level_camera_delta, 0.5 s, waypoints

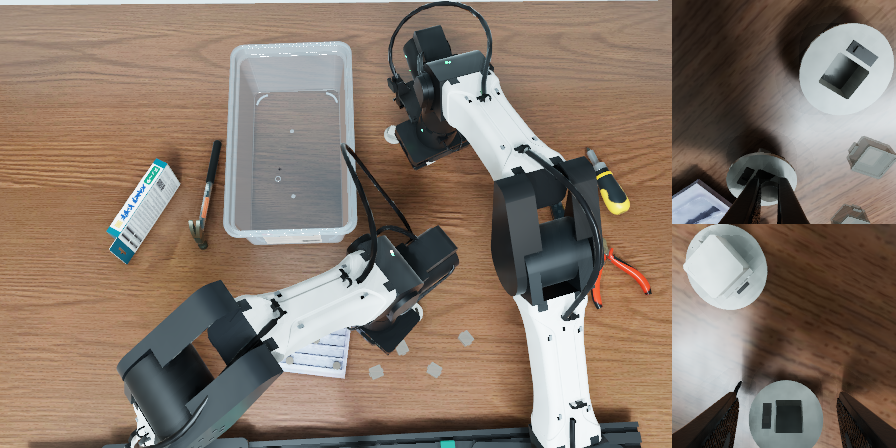R 116 906 446, -4 100 8, 90 0 44, 48. L 25 897 172, -2 100 -3, 73 0 -68, 10. Camera 926, -3 94 34, 100 3 0

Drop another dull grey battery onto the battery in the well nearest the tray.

R500500500500500500478 L503492506502497498510
